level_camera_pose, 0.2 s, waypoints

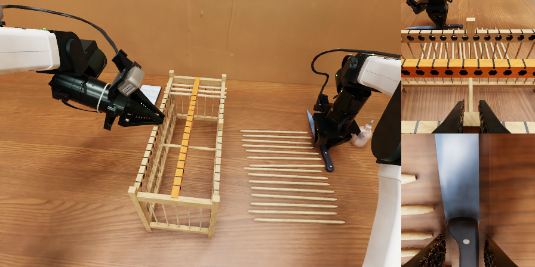R 361 507 407, 0 100 -3, 100 0 -8, 31. L -87 336 336, 91 40 -10, -11 0 -99, 12. Camera 523, 1 75 66, 100 -2 0
R590627352500600497600500492031 L478584334591540490489500401012

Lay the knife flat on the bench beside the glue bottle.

R590626352500600498600500492032 L478586334590542489489498401000
